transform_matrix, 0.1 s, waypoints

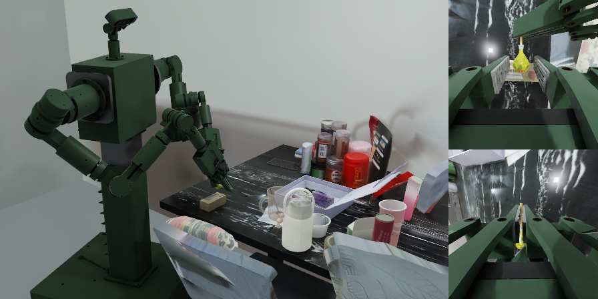R 470 -30 93, 27 47 -84, -18 -83 -53, 3. L 419 -10 90, 33 -39 -86, -27 -91 31, 39. Camera 1033 -1614 854, -32 88 -34, 94 34 0
right matrix: 0.944 -0.181 0.274 0.470 -0.297 -0.829 0.474 -0.030 0.142 -0.529 -0.837 0.093; gripper: 0.003
left matrix: 0.907 -0.267 0.326 0.419 -0.130 -0.913 -0.386 -0.010 0.401 0.307 -0.863 0.090; gripper: 0.039

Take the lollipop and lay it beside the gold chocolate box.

right matrix: 0.945 -0.186 0.268 0.470 -0.299 -0.825 0.479 -0.030 0.132 -0.533 -0.836 0.092; gripper: 0.000
left matrix: 0.907 -0.266 0.327 0.419 -0.129 -0.914 -0.386 -0.010 0.401 0.308 -0.863 0.090; gripper: 0.043
